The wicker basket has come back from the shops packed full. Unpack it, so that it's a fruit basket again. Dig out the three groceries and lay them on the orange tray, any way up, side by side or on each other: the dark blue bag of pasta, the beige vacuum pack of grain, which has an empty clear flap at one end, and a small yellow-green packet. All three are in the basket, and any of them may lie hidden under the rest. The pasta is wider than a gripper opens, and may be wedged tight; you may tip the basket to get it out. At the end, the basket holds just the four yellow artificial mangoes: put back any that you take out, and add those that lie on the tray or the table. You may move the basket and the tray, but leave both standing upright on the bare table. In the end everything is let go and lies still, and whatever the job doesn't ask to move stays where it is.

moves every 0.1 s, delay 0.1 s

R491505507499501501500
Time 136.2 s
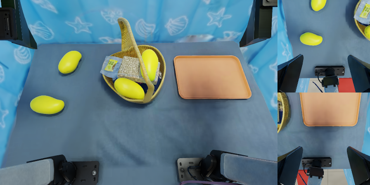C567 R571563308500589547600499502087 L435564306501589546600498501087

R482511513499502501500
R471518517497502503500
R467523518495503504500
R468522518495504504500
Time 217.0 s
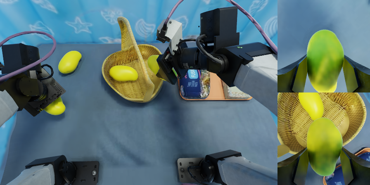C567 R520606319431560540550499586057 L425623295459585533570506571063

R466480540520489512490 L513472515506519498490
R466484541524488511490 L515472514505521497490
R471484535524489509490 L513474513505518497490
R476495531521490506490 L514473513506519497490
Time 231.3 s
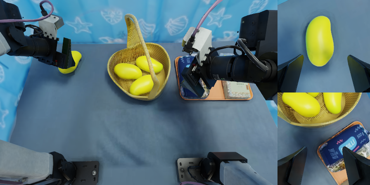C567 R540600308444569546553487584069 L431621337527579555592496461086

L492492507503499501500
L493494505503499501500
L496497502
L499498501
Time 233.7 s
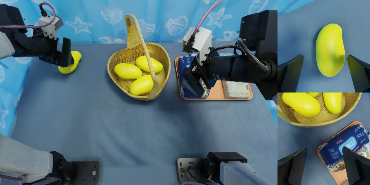C567 R540600308444569546553487584069 L427626343523576561592502462086

L506522503
L507523501497500498500
L507524499496499498500
L506521498495499498500
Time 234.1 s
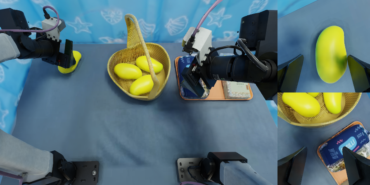C567 R540600308444569546553487584069 L427629345523575562592503461086

L507520497495499498500
L507520497495499498500
L508519495495499498500
L508518493494499497500
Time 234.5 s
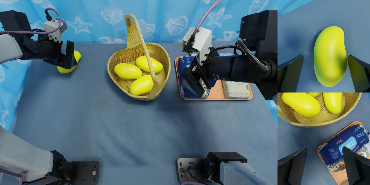C567 R540600308444569546553487584069 L427630345523576561592503461086

L508517493494499497500
L507516493494499497500
L507516493494499497460
L507516493494499497460
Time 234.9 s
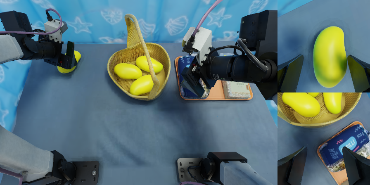C567 R540600308444569546553487584069 L427630345523576561592503461065

L507516493494499497460
L507516493494499497460
L506516493494499498460
L506515493495500498460
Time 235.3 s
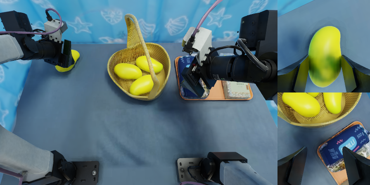C567 R540600307444569546553487584069 L427630345523576561593502462060

L506515493495500498490
L506515493495500498490
L506515493495501498490
L506515492495501498490
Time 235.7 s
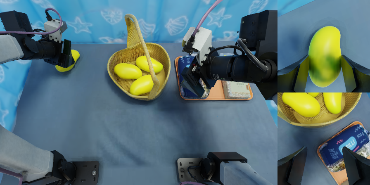C567 R540600307444569546553487584069 L428630345523576561593502463059

L506515492495501498490
L506515492495501498490
L506515492495501498490
L506515492495501498490
L506515492495501498490
L506515492495501498490
L506515492495501498490
L506515492495501498490
L506515492495501498490
L507509491494501498490
L508503490494502497490
L515493489496504496490
L523482489497506494490
L540471486499512491490
L556460483500517488490
L559453484502518487490
L554450487505517488490
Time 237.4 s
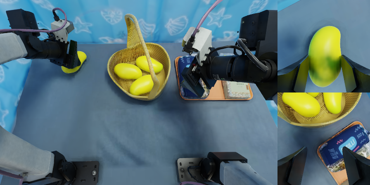C567 R540600307444569546553487584069 L440627341535576555588494452059

L548451489506515488490
L532460493505511491490
L533460494505511491490
L536458494506511491490
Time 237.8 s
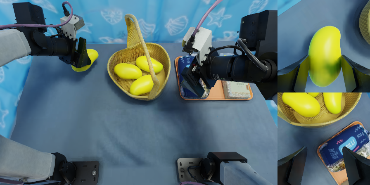C567 R540600307444569546553487584069 L451621339547572551581488443059

L543452493507513490490
L553443494510517487490
L558438495513519486490
L557445491513521485490
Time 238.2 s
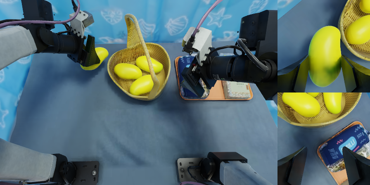C567 R540600307444569546553487584069 L465614337559566546571484431059

L554452487512521485490
L543459489511518487490
L540467486512518488490
L541473483513520487490
